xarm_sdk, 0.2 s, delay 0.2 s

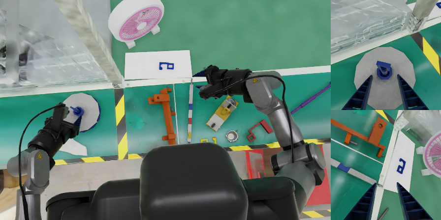R 412 -144 98, 25 66 -71, 81 26 53, 40. L 320 346 69, 65 -28 -70, -39 -92 0, 49. Camera 129 3 1147, 17 -1 -99, -8 -100 0
right.set_servo_cartesian([411.7, -144.0, 97.8, 143.5, -28.0, 126.9])
right.set_gripper_position(336)
left.set_servo_cartesian([320.0, 346.1, 69.2, 179.6, -45.3, -22.5])
left.set_gripper_position(412)

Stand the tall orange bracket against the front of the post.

right.set_servo_cartesian([336.8, -71.5, 90.9, 144.6, -6.8, 164.1])
right.set_gripper_position(340)
left.set_servo_cartesian([319.9, 346.2, 69.3, 179.6, -45.2, -22.5])
left.set_gripper_position(417)
